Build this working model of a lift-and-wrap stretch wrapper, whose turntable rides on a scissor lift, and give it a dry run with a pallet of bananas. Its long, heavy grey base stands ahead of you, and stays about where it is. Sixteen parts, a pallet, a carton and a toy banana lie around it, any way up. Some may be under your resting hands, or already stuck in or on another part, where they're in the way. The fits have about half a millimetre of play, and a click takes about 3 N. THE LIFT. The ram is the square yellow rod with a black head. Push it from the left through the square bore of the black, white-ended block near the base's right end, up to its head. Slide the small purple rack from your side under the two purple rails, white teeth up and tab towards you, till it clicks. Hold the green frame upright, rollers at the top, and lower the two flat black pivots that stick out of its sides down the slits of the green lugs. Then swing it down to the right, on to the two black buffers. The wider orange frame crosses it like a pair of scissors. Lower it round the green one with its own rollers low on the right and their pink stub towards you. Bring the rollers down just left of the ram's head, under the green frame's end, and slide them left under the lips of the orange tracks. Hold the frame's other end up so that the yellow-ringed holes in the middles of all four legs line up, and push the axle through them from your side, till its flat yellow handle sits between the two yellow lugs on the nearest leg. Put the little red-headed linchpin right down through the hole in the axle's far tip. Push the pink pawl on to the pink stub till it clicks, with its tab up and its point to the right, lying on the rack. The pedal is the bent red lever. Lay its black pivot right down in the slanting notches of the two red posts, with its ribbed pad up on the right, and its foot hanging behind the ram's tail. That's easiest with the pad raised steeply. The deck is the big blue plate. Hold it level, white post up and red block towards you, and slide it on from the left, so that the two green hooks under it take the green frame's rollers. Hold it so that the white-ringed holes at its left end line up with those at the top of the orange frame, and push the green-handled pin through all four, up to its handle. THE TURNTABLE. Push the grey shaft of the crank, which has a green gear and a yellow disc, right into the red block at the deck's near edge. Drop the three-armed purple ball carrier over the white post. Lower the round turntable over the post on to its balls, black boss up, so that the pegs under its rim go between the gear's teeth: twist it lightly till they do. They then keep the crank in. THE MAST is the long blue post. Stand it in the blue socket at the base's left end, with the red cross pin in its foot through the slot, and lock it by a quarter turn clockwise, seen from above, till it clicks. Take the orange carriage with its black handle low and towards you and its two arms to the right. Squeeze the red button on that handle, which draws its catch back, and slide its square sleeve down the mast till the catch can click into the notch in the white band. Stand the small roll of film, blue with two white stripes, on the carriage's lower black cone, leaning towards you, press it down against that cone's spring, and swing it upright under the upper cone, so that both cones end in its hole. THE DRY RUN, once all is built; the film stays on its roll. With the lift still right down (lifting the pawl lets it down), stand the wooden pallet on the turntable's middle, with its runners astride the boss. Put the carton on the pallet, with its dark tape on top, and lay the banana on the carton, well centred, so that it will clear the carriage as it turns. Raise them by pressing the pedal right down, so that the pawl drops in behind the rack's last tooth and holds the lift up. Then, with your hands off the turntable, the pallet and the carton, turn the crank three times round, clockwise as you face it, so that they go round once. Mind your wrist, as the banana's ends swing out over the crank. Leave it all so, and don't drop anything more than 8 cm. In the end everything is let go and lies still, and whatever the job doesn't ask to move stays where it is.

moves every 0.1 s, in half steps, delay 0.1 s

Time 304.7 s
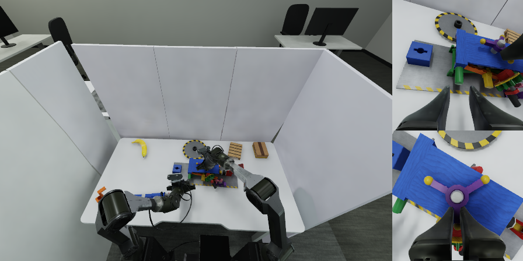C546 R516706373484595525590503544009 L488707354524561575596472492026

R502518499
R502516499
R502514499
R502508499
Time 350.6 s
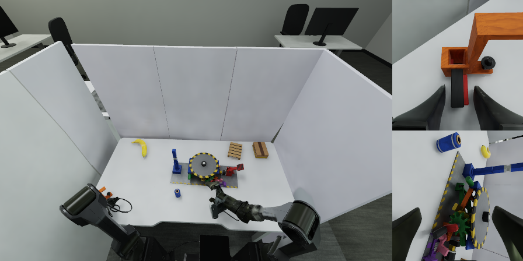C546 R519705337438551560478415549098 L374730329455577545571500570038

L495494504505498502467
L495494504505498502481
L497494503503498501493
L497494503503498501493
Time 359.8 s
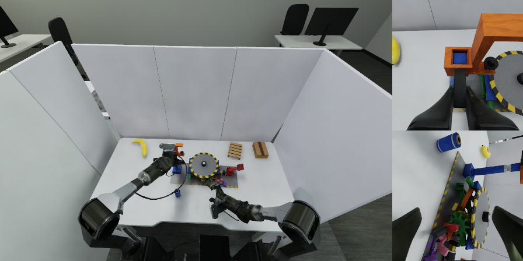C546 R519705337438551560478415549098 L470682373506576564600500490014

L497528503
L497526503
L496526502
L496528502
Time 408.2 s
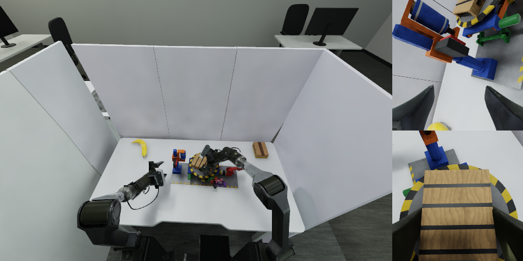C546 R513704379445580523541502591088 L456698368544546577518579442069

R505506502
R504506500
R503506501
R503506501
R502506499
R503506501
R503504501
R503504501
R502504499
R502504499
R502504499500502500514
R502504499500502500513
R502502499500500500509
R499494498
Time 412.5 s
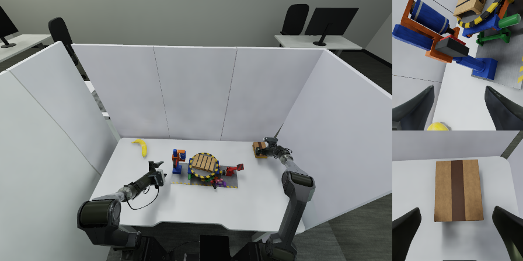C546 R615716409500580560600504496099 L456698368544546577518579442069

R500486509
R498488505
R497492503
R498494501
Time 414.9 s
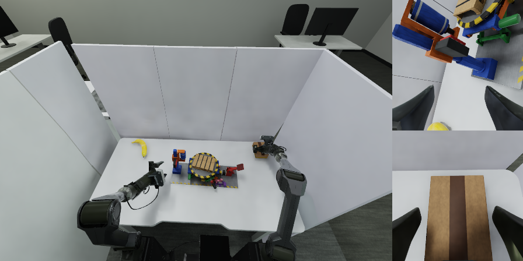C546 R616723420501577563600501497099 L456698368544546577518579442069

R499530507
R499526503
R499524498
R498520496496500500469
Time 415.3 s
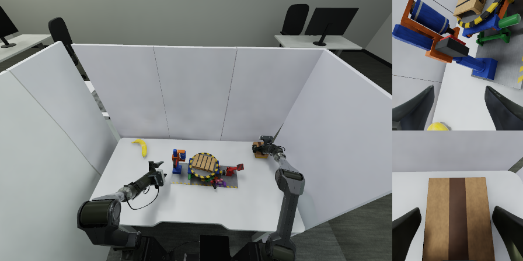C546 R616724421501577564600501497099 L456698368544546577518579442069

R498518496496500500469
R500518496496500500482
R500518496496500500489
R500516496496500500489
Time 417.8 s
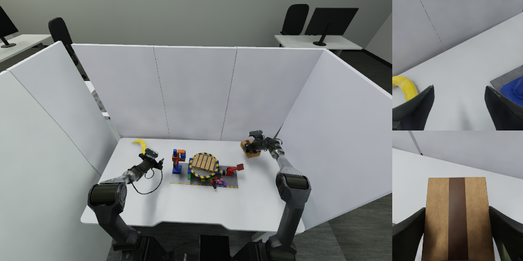C546 R586699406483582554596502528080 L443702391522556580589522459069

R351402455515452504490 L417536594474440481500
R347412457516452506490 L405542602477448502500
R342426459514450507490 L394548600476454520496
R340436460514450507490 L387552594474456525496
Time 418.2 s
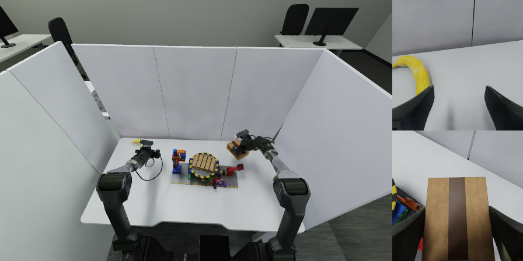C546 R562692398467581548584502554080 L430706408503565576599510488069

R341442457512450508490 L396550575478444510500
R341440457514452507490 L405548558484434494500
R344442449513452510490 L430538534495432478500
R345448442513452510490 L448530521501434469500
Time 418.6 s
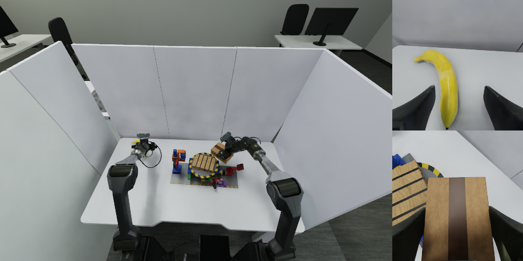C546 R537690390454581537565503576080 L415714421478572566598514516066

R365458442511456510490 L467522510503448472500
R382464447511462510490 L476516506504460479500
R423484469510476509490 L485512500501476487500
R455498487510488509490 L490510498499488494500
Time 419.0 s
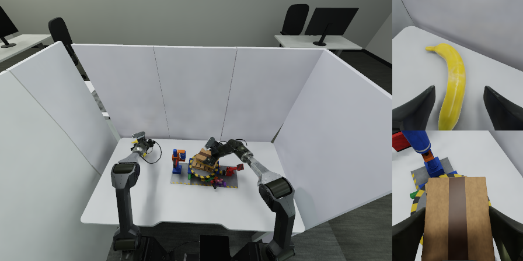C546 R516690380445580524544503590080 L410716424471574561590501543066

R478490501510496509490 L495508498
R489478509510502509490 L495506498
R493472510508504507490 L495506498
R496472511506504508490 L495506498
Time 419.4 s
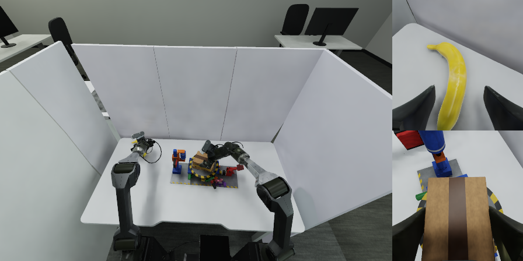C546 R512693379443579522539502592080 L409717424470574560589499545066

R496472511506504508490 L495506498
R496472511506504508490 L497504497
R495474509507504506490 L497502497
R496476506506502504490
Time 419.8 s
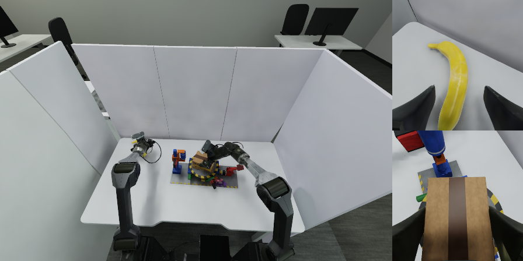C546 R512693379442578523539503592080 L409717423470575559589500546066

R500480504506502504490
R501482502
R499484503
R498490501
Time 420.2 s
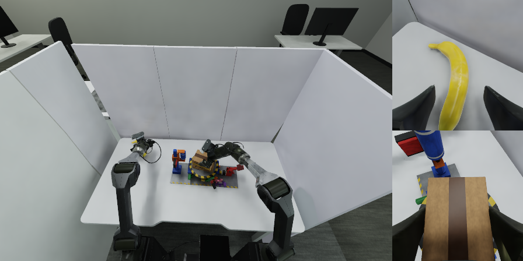C546 R512691379441577525540501591080 L409717423470575559589500546066

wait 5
R503506501
R503512501499500498490
R503512501
R503518501
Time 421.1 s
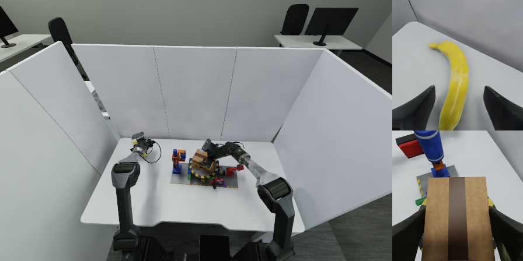C546 R512690380441576526540500591080 L409718423470575559589500546066

R504524500
R504524500
R504522500
R504520500
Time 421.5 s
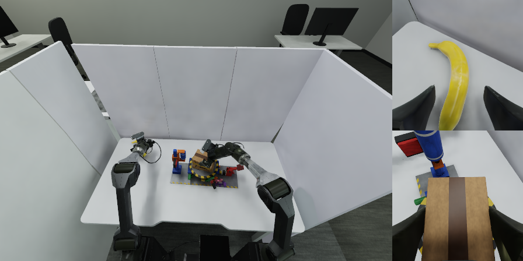C546 R512691380441576526540499592080 L409718423470575559589500546066

R504518500
R504518498
R502518499
R502516499
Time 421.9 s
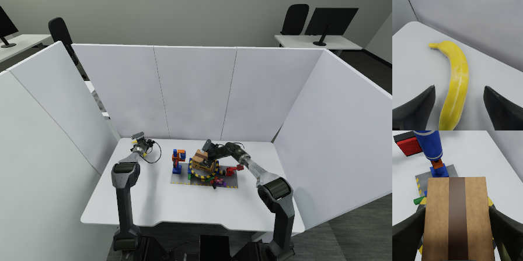C546 R512691380441576526540500592080 L409718423470575559589500546066

R502512499
R502506499
hold
hold
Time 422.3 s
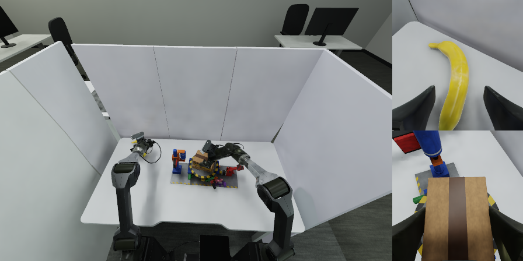C546 R512693380441577525540501592080 L409718423470575559589500546066

R500504500 L492520517501502502490
R500506500 L484540533501504502490
R500506500499502498521 L480552544501504502493
R500506500499502498521 L479556547502506504500
R515486493499500498514 L485546544501506502500
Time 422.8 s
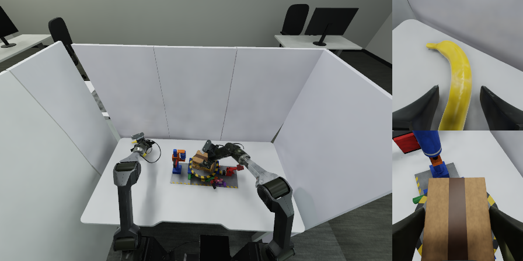C546 R512693380441577526541500591092 L406724427469575559589500546055

R528468485 L487538541
R548452476 L492526532503504501485
R562440472501498502500 L495518524503504501485
R547456477 L497510517501502502492
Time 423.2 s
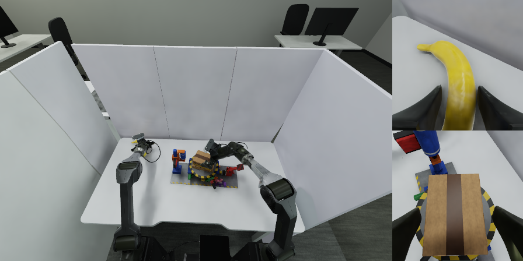C546 R517689379441576526542501591099 L404730432470575559589500545045

R554466478502498504500 L499504512
R562472477501496506500 L499502507
R572472474501496508500 L500502504
R573470478504496509500 L500502504
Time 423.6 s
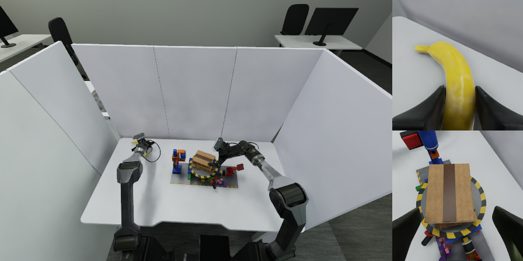C546 R527684377440575528543500590099 L404731433470575560589500545041

R565474478504496509500 L500502504
R552476479504494509500
R541480479501494508500
R531482482501494506500
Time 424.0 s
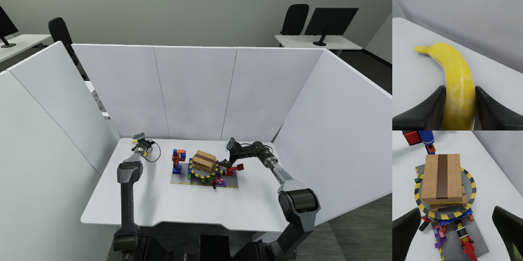C546 R539680376437571531543499590099 L404731434470574560590501544041

R517486484500496504500
R512488484
R511488484
R512488484500496504500
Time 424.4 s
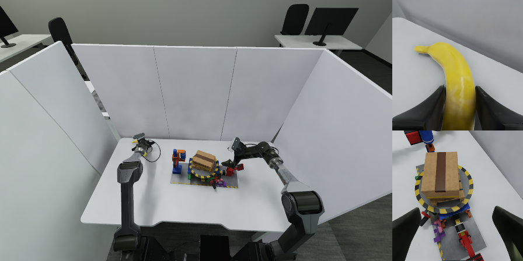C546 R543679375435570531543500590099 L404731434470574560590501544041

R512488484500494504500
R512488484500494504500
R513488485500496504500
R507490486
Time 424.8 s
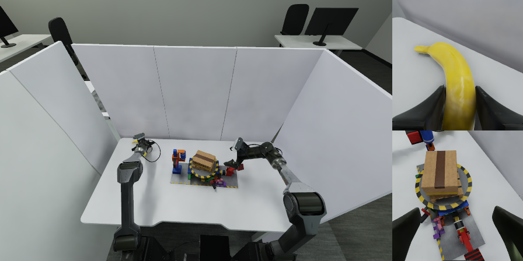C546 R546679375434568531543500590099 L404731434470574560590501544041

R501490487 L500500500500500500472
R496490486 L500500500500500500472
R494492487 L500500500500502500474
R494492487 L500500500500500500475
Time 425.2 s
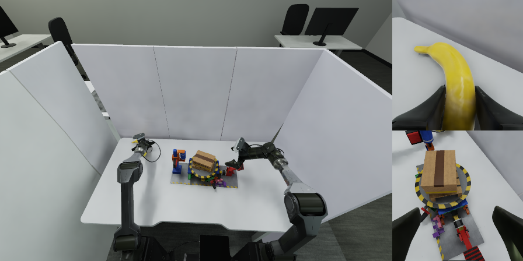C546 R547678375434568532543500590099 L404731434470574560590501544038

R494492487 L500500500500500500476
R495494489
R497496493
R498498496
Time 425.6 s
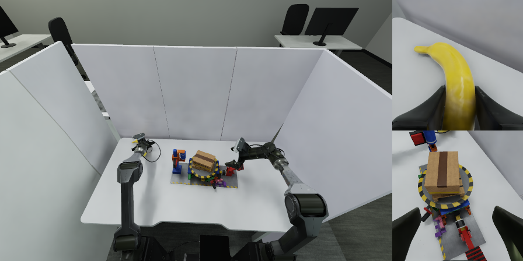C546 R547677373433568531542500591099 L404731434470574560590501544037

hold
hold
hold
L501474497
L501448497
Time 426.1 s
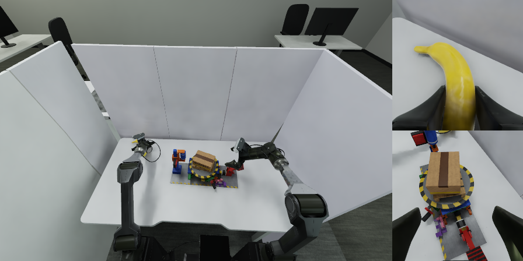C546 R547677373433568530542501591099 L404731434470574560590501544037

L509414481
L517382470
L542362466503508501490
L563358465501516502490
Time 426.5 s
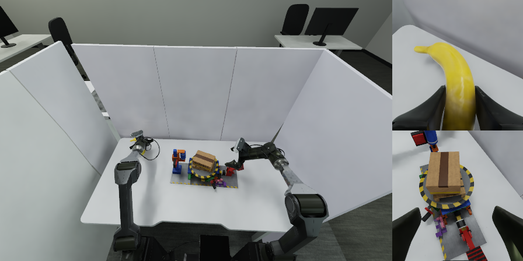C546 R547677373433568530542501591099 L404720430469575558589501545037

L605382484498532501490
L633404500495542502490
L652422507494550501490
L658426506494554501490
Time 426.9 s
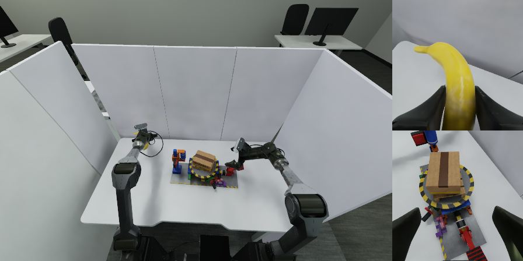C546 R547677373433568530542501591099 L419702428479576561595503530037

L658422500497556499490
L654418497502558499490
L653416489504560498490
L653416480505560498490
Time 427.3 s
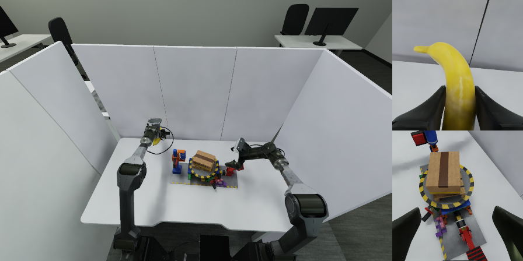C546 R547677373433568530542501591099 L447692429501579561600502496037

L653416469507562497490
L652416463508562499490
L652422452508564499490
L649430442508566499490
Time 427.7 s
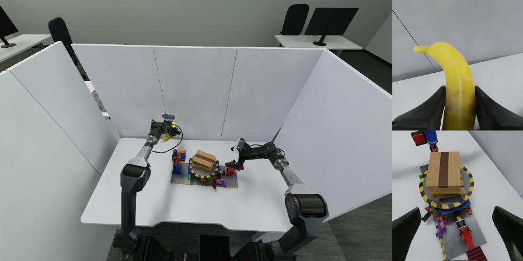C546 R547677373433568530542501591099 L468683425520578559594501467037

L648442429507566497490
L647450421505568498490
L644460411505568498490
L641468404505570498490
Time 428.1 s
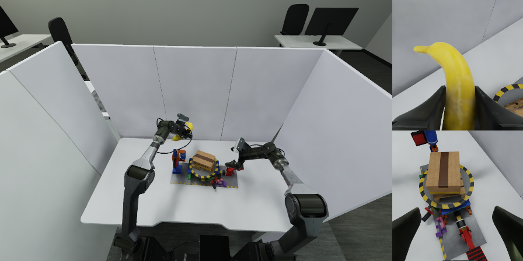C546 R547677373433568530542501591099 L492676414541577549576500435037

L633476395505570498490
L627476386505570496490
L599492373506564495490
L572510358505560496490
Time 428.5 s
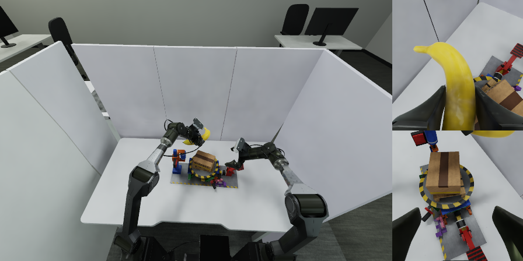C546 R547677373433568530542501591099 L513675397557577530546500411037

L540530373505546496490
L520540399506532495490
L510542443506516495490
L506540475506508495490
